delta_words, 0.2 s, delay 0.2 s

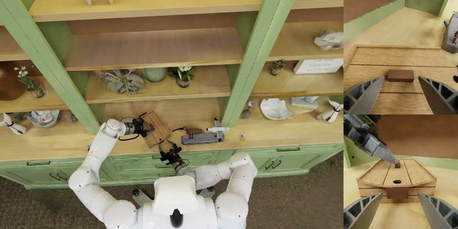R -77 1219 551, -52 16 84, 85 0 53, 61. L -175 1181 659, 64 65 41, 56 -2 -83, 56. Camera 1265, -2 84 54, 100 2 0

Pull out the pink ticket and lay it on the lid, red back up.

R right 55 up 14 near 10 tipnear 7 cw 9 tipright 2 close 15 L right 14 up 57 near 22 tipaway 5 cw 7 open 1
